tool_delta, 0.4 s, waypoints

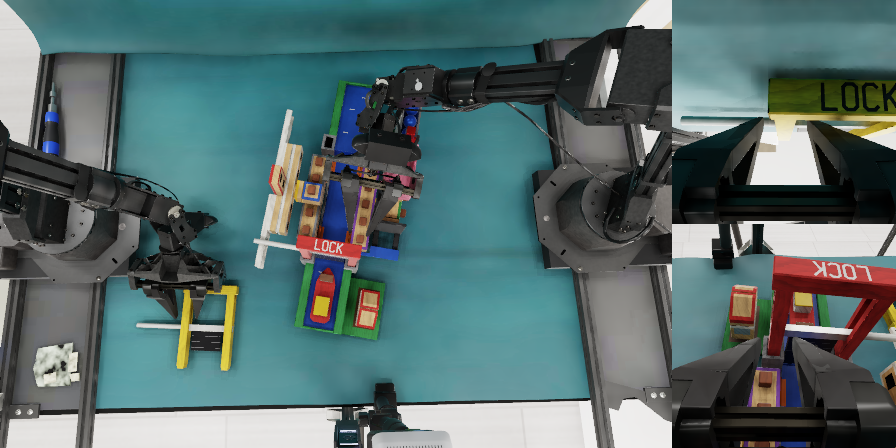R 39 659 136, -20 39 -90, -98 -10 17, 23. L -271 777 6, -3 70 -71, 100 1 -3, 33. Camera 800, 0 98 21, 100 0 0

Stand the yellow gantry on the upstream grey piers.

R500500500500500500500 L500500509499500500498
